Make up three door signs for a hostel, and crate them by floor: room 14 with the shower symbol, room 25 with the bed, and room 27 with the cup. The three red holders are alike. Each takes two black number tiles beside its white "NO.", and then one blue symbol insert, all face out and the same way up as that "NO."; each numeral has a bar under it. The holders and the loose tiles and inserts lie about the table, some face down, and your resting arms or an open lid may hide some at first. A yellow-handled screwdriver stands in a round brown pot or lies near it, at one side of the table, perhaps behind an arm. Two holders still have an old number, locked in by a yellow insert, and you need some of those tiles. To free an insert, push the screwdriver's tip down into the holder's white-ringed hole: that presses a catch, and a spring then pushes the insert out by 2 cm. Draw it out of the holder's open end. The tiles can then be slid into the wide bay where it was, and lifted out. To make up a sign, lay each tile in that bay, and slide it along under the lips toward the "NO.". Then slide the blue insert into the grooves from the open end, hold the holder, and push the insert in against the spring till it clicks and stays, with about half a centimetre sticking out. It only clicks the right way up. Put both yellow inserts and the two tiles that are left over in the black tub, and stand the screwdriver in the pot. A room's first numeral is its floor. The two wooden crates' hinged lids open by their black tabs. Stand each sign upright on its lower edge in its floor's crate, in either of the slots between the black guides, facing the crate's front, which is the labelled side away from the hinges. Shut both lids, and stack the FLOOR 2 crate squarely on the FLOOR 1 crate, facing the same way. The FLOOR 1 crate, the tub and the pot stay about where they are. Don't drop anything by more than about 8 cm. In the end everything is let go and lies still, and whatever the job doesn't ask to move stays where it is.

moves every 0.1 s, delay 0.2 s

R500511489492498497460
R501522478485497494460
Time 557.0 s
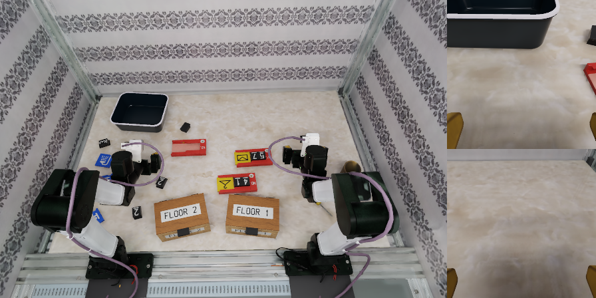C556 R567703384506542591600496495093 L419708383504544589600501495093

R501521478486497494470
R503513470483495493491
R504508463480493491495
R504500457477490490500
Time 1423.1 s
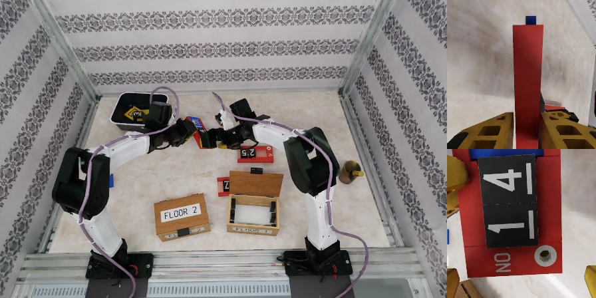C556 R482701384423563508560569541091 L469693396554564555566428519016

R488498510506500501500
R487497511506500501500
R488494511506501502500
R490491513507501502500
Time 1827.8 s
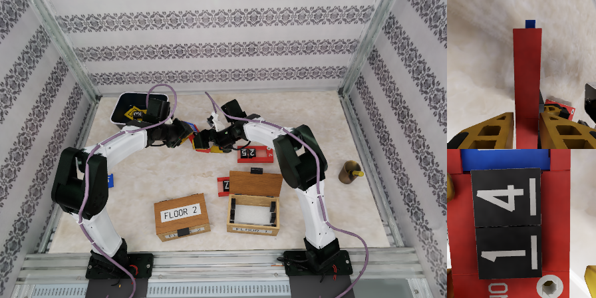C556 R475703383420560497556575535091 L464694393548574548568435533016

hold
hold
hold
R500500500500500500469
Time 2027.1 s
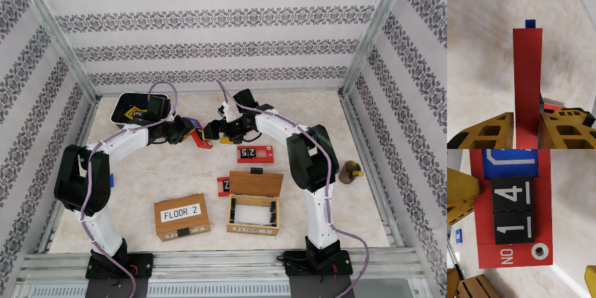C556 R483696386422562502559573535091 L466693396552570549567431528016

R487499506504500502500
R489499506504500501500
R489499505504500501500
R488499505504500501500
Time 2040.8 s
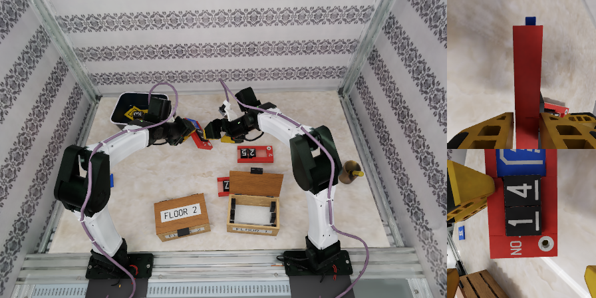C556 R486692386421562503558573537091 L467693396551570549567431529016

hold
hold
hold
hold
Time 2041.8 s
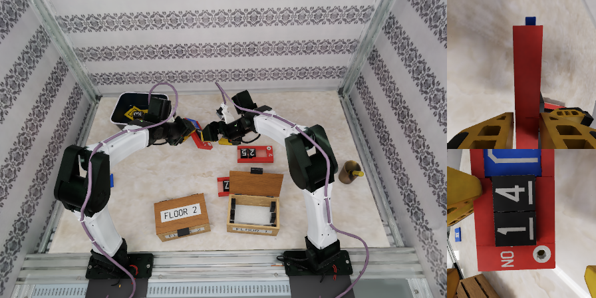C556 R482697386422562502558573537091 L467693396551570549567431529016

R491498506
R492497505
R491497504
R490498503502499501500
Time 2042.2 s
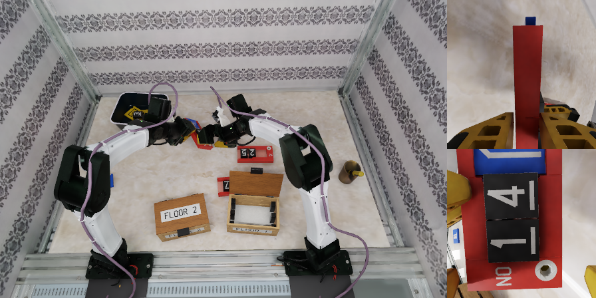C556 R479700386421562501558573536091 L467693396551570549567431529016

R490501502
R492500502
R494495504
R495491505
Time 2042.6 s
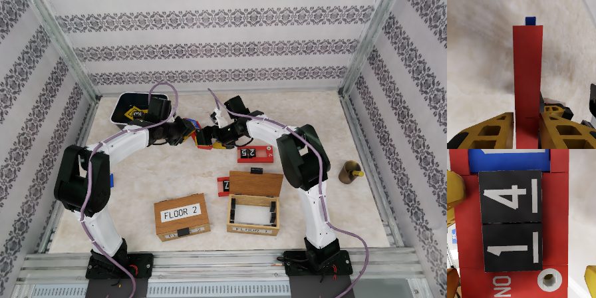C556 R477702385421562501558573537091 L467693396551570549567431529016

R496491506
R496491505
R496492505
R497494503
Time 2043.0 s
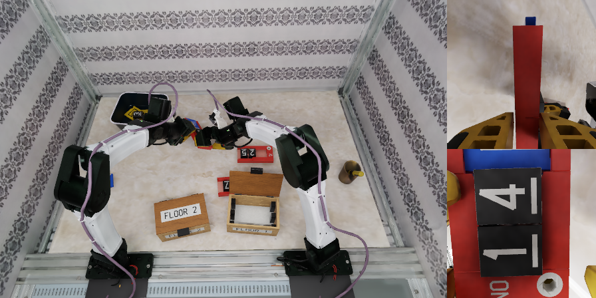C556 R477701386421562501557573537091 L467693396551570549567431529016

R498497501
hold
hold
hold
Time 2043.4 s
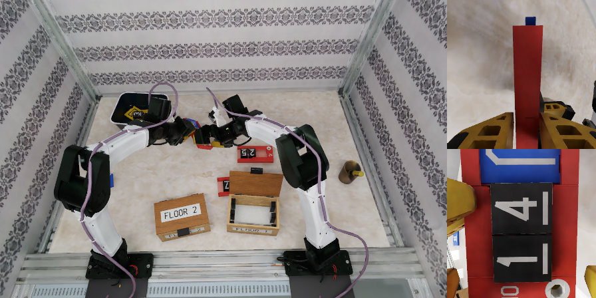C556 R476700386421561502557573538091 L467693396551570549567431529016

R500499500499500500469
R500499500499500500469
R501500500499500500484
R500500499499500500490
R500500499499500500490
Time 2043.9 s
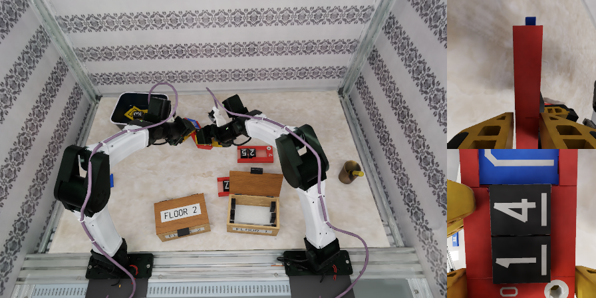C556 R476700387421561502557573538070 L466693396551570549567431529016

R501500499499500500490
R500499499
R500500499
L500501500500500500522
L500501500500500500522
L500501500500500500517
R500497500
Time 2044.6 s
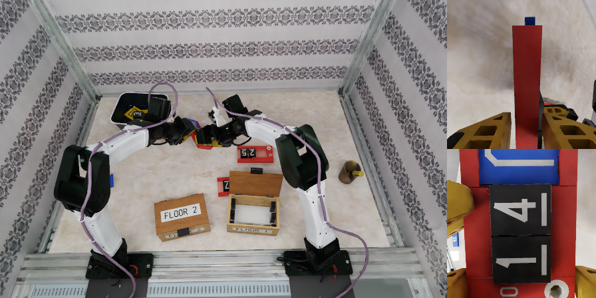C556 R476701386421561502558573537070 L466693396551570549567431529028

R500495501
R499495501
R499495501 L494498493498500501500
R500495501 L487495487497501501500
R500495501 L481487480496500502500
R500495501 L478486476495500502500
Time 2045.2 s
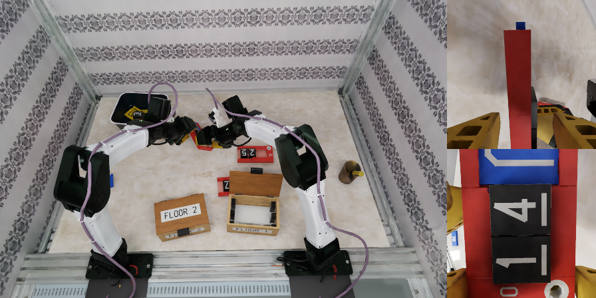C556 R476701386422562501558573536070 L466692395552570549567431528037

R500495501 L477491475494499503500
R499495501 L483502478493500503500
R500495501 L485508483493499503507
R499495501 L487510488493498503507
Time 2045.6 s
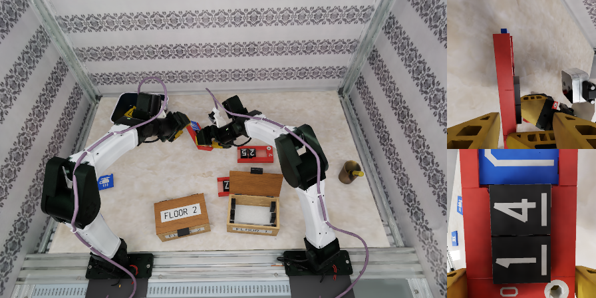C556 R476701386422562501558573536070 L461681392552568552566429525037

R500496501 L487508491495498503500
R500496501 L489508492495498502500
R500496501 L493511494496499502500
R500496501 L497515496495499502500
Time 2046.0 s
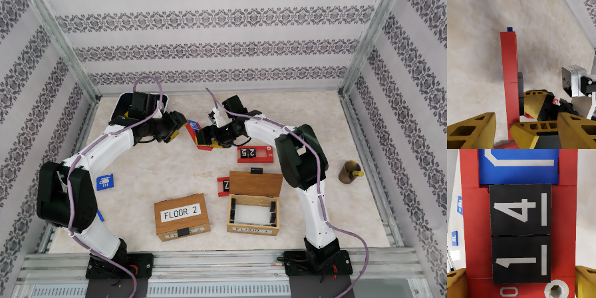C556 R476701386422562501558573536070 L459680390551568552566430527043

R500496501 L500518497495500502500
R500497500 L502520498495500502500
R500497500 L503521499495500502500
R500497500 L502522500495499502500
R500497500 L502522500495499502500
R500497500 L501522500495499502500
R500497500 L501522500495499502500
R500498500 L501522500495499502500
R499498499 L501520499495499502500
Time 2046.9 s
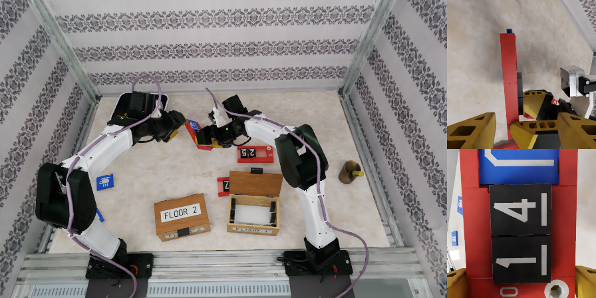C556 R476701386421562501558573537070 L459680391551568552566430527043

R499498499 L500515499496499502500
R500498500 L498507500
R500498500 L498502500
R500498500 L498501500
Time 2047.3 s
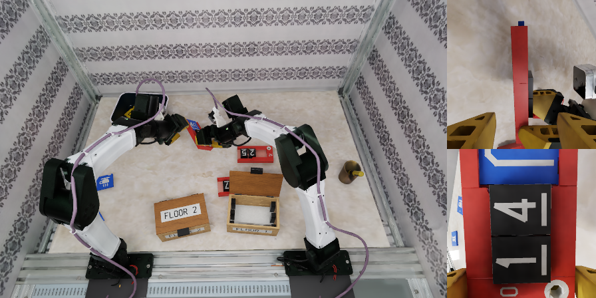C556 R476701386421562501558573537070 L460685390551571549567432529043

R499498500
R500498500
hold
hold
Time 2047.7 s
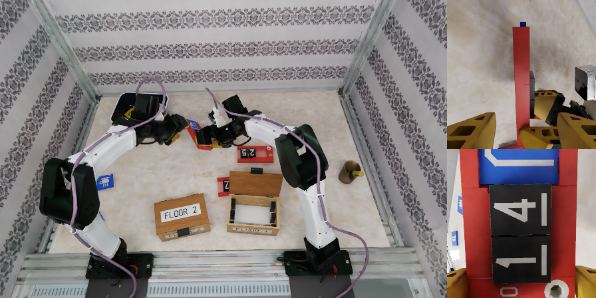C556 R476701386421562501558573537070 L460685390550571550567432529043

hold
hold
hold
hold
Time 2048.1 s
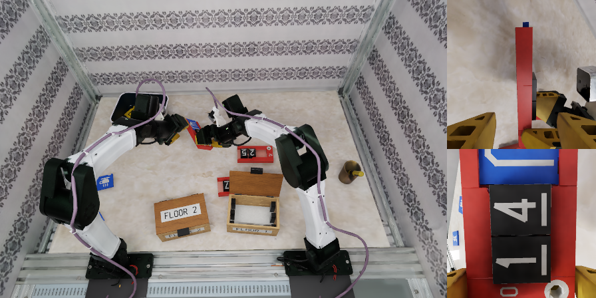C556 R476700386421561501557573537070 L460685390550571550567432529043

L504504504500500499500
L509508508501500498500
L513512510
L514512511501500498500
L512510510
L509507510
L507502509502500498500
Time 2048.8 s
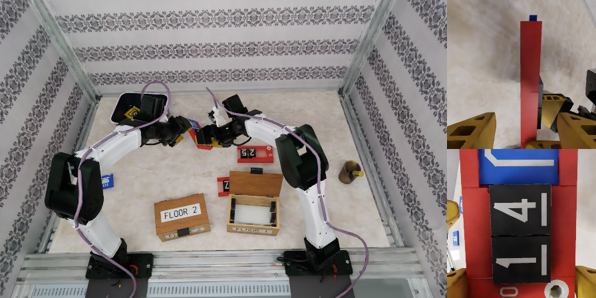C556 R476700386421561502557573537070 L463690392550572548567433531043

L507502508
L507503507
L508503508502501499500
L508503508
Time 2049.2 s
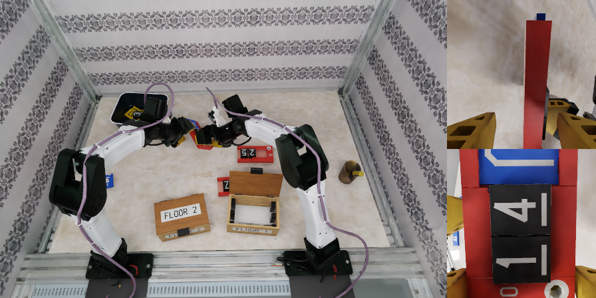C556 R476700386421561502557573537070 L464693393550572547566433532043

L507501507
L506497507
L505494507503501499500
L504494507503500499500
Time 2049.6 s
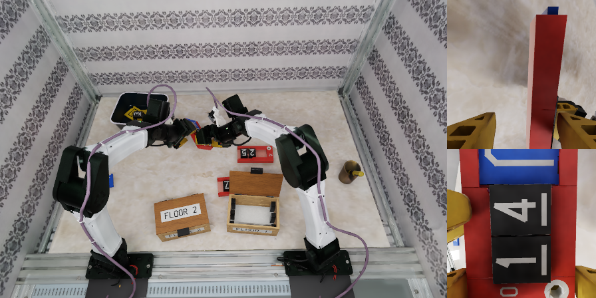C556 R476700386421561502557573537070 L465695393551573546567433533043

L504494507503500499500
L504493506503500499500
L503493506503501499500
L503493506
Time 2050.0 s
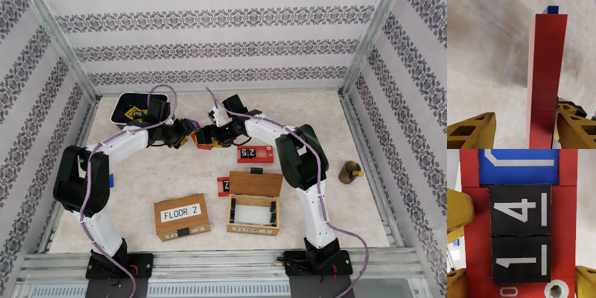C556 R476700386421561502557573537070 L465695393551573546567433532043

L502494505
L501494504
L501496502
L500498501
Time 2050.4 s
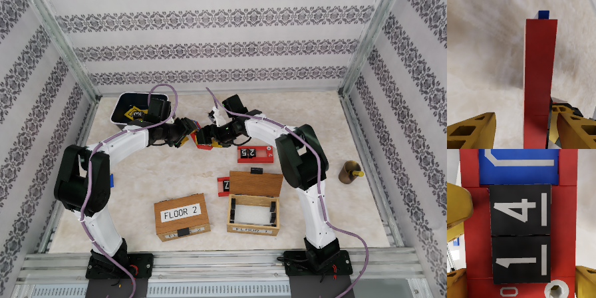C556 R476700386421561502557573537070 L466694395551572548566432531043

hold
hold
hold
L499499500500500500465
L500499500500500500465
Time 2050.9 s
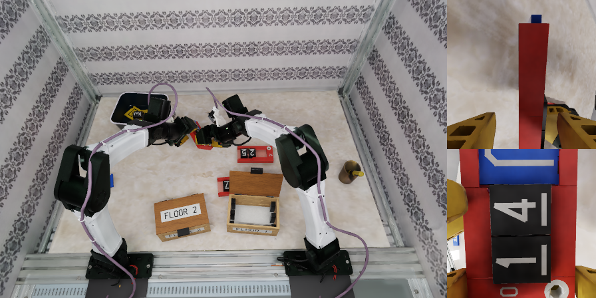C556 R476700386421561502557573537070 L466694395551571548566432531043

L499500500500500500482
L499501499500500501493
L499501499500500501493
L499501499500500501493
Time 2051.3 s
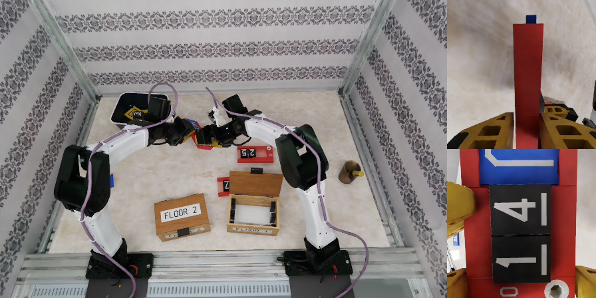C556 R476700386421561502557573537070 L466694395552571548566431530016

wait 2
R500501499500500500522
R500501499500500500522
R501501499500500500515
R502504498
R502506497
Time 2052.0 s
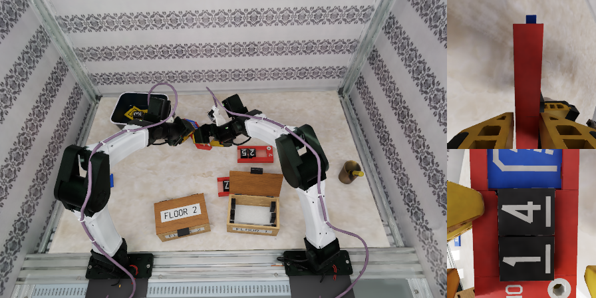C556 R475699387420560502556573539090 L466694395550572548567432531016

R502506497498500498500
R512503495497500498500
R521500493495499497500
R528492491495499497500
R532487493495499497500
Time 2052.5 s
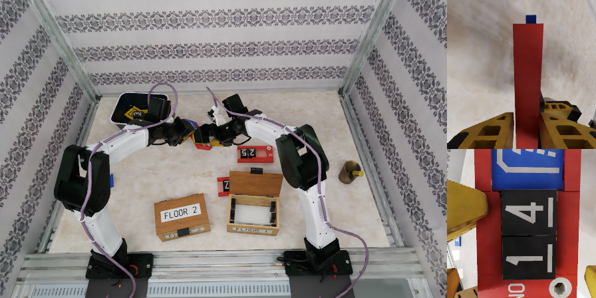C556 R476699386420560502556573539091 L466694395550572548567432531016

R530486492496499497500
R522492490495499497500
R516495492495499498500
R513497495495500498500
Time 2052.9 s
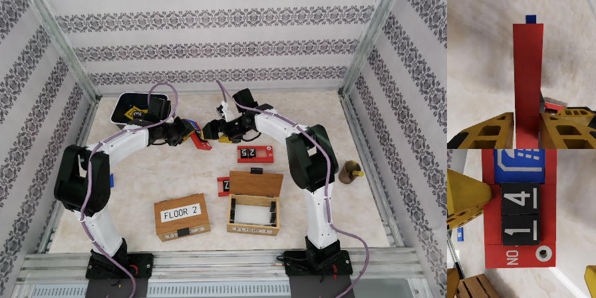C556 R484693387421561503557573539091 L466694395550572548567432531016

R512498498496501498500
R506499498497501498500
R499500497
R495502496
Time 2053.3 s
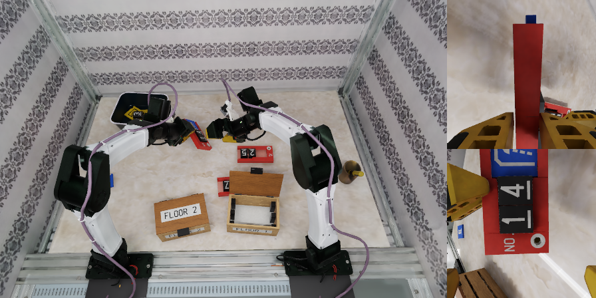C556 R487693387421561502558573537091 L466694395550572548567432531016

R494504497498499499500
R492505497
R491506497
R492506498
R494505499
R495506500
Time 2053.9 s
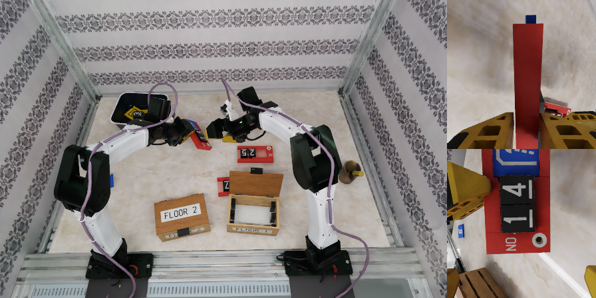C556 R487692386421561501557573538091 L466694395550572548567432531016

R495505500
R496506501
R496505501
R497505502
R498505502
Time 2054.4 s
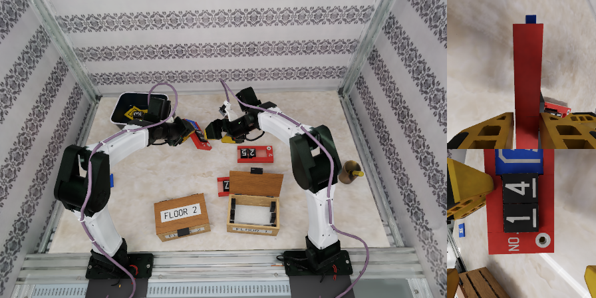C556 R486692385421561501557573538091 L466694395550572548567432531016

R498505502
R498506502
R499506502
R500508502
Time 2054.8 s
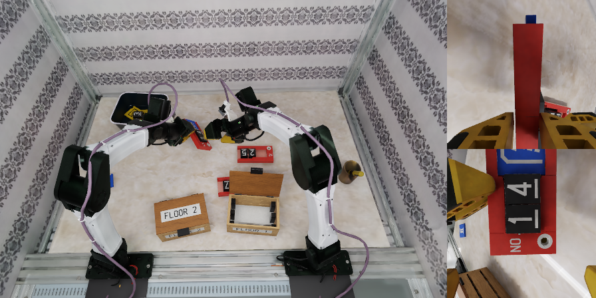C556 R486692386421561501557573538091 L466694395551572548567432531016

R501508501
R501507500
R501503500
hold
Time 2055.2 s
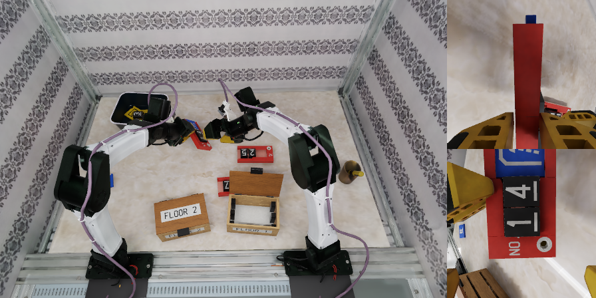C556 R485693386421561500557573537091 L466694395551572548567432531016

hold
R493503503501501501500
R486506505502501502500
R481510505
R481512504501500502500
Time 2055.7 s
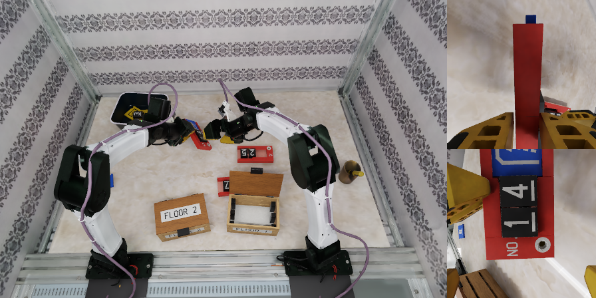C556 R484694386421561501557573536091 L466694395551572548567432530016

R484510503
R488507504
R491502505503500502500
R492502505503500502500
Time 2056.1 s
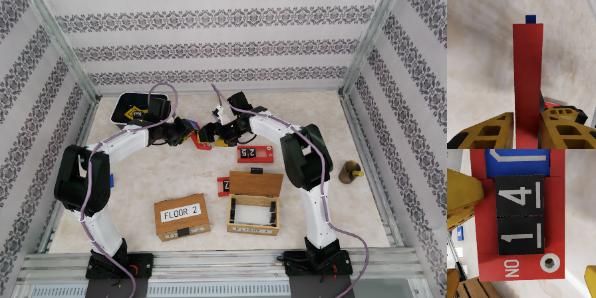C556 R479698385421561499557574536091 L466694395551572548567432530016

R492503504
R492504503502500501500
R491505502
R492504502501499500500
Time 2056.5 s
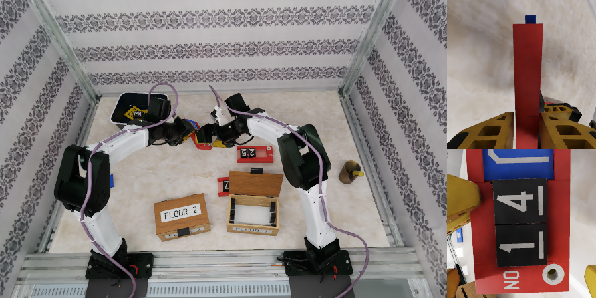C556 R477699386420561499556574536091 L466694395551572548567432530016

R495502503
R497500504
R500499502
R500500502
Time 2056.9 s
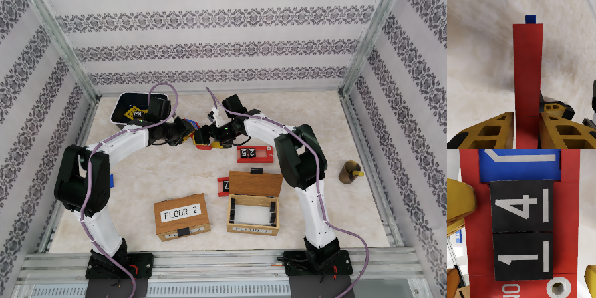C556 R475701386421561499556574537091 L466694395551572548567432530016

hold
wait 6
R500500500501500500469
R500500500501500500469
R500500500501500500484
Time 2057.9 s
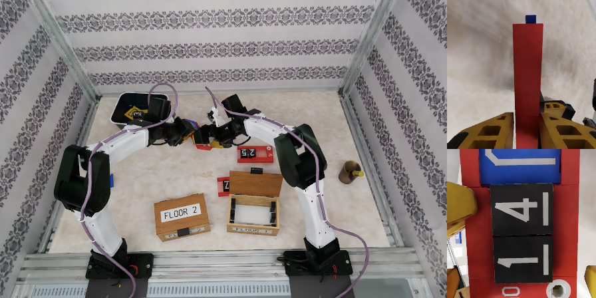C556 R475701386421561499556574537083 L466694395551572548567432530016

R500499500501500501490
R500499500501500501490
R500499500501500501490
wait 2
L500500500500499500522
L500500500499499500522
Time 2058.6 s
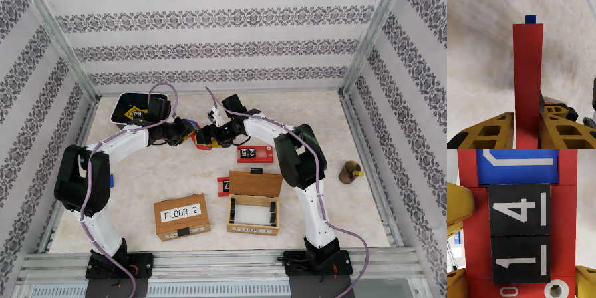C556 R475701386421561499557574537070 L466694395551572548567432530016

L500500499499499500515
R499496500 L499502498
R499495501 L498502498
R499495500 L498502498
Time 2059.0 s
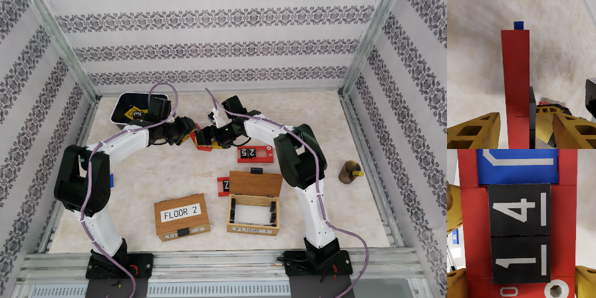C556 R475702386421561500557574537070 L466694396551571549567432529036

R499495500 L492499492496500501500
R499496500 L486496485495500501500
R499496500 L479487480495500502500
R499496500 L477483478496500502500
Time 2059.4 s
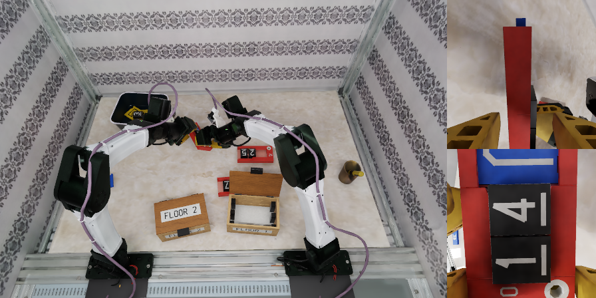C556 R475702386421561500557574537070 L466693395551571549567432530036

R499496500 L474486479496500503500
R499496499 L479497483495500504500
R499496499 L482503488496500504508
R499496500 L484506493497500504508
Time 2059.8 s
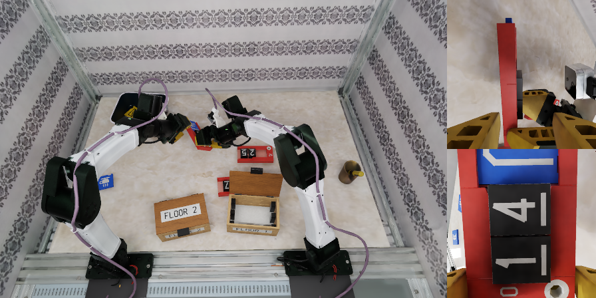C556 R475702386421561500557574537070 L462682390551569550566430529036

R499496500 L483503496499499504500
R499496500 L485503497500499504500
R499496500 L490507498499500503500
R500496500 L494513499498500503500
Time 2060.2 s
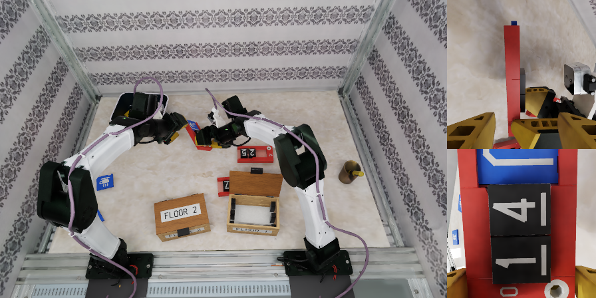C556 R475702386421561500557574537070 L460681389550570551566431530044

R500496500 L496517501497500503500
R499496500 L498519502497500503500
R499496500 L500520503497501503500
R500496500 L498520504497500503500
R500497500 L498520504497500503500
R499497500 L498520504497500503500
R500497500 L498520504497500503500
R500497500 L498520504497500503500
R500497500 L498517503498500503500
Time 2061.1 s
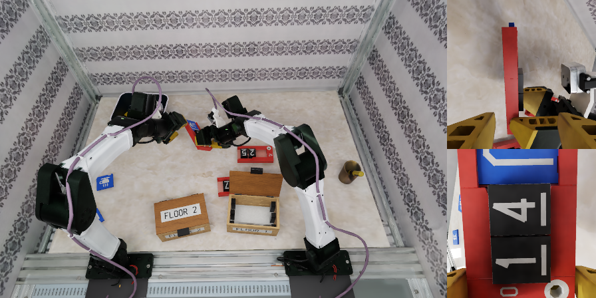C556 R475702386421561500557574537070 L459681389550570551566431529044

R500497500 L497511502
R500497500 L497504501
R500497500 L498501502
R500498500 L498501501
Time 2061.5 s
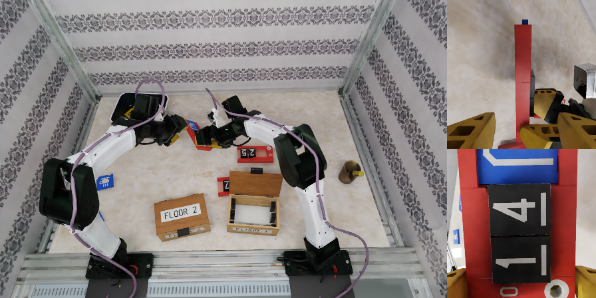C556 R475702386421561500556574537070 L459685390550572549567432531044

R500498500 L498501501
R500497500
R500498500
R500498500
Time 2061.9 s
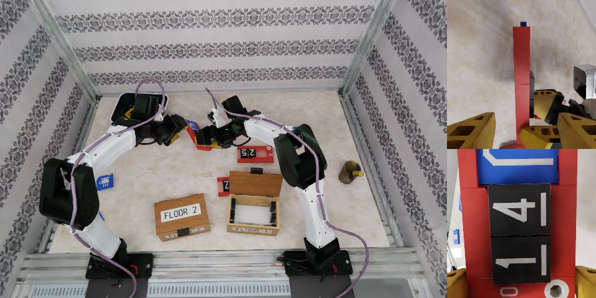C556 R475702386421561500556574537070 L459685390550571549568433530044

R500498500
hold
hold
hold
hold
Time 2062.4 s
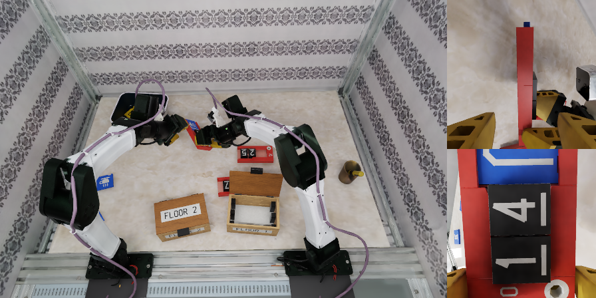C556 R475701386420561500556574537070 L459685390549572550568433530044

hold
L505504504500499499500
L509507509502499498500
L512512511501499498500
L514513510
L514510507
L512507506
